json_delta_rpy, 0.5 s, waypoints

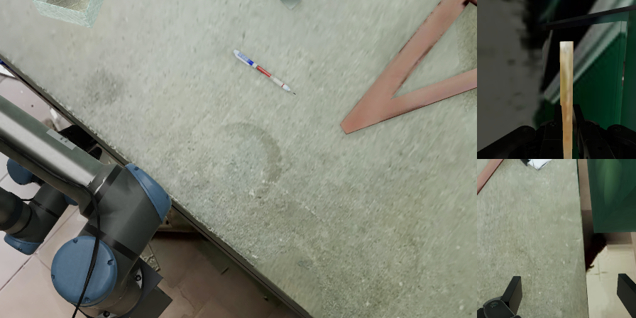R 371 -320 410, 47 -2 -88, -1 -100 2, 88. L 294 595 -239, 79 0 -62, -62 1 -79, 12. Camera 85 -34 1262, 22 19 -96, 64 -77 0

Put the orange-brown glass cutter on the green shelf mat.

{"left": {"position": {"x": -2.0, "y": -0.8, "z": 1.7}, "rotation": {"roll": -0.3, "pitch": -0.1, "yaw": 0.0}, "grip": 0.31}}
